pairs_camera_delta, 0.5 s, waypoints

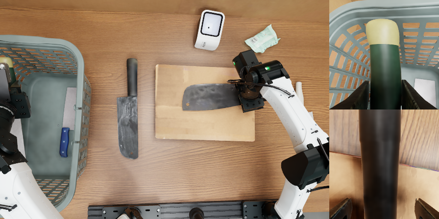R 301 -34 822, 20 23 95, 19 94 -27, 62. L -376 -57 540, -29 -63 72, 95 -9 30, 30. Camera 851, 9 -9 -99

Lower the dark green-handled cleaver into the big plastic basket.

R: position x=+6 y=-18 z=-53 rotation rx=+0.9 ry=-4.2 rz=-3.6 grip=+7 | L: position x=-10 y=+20 z=+173 rotation rx=-13.7 ry=+10.7 rz=-2.2 grip=-30
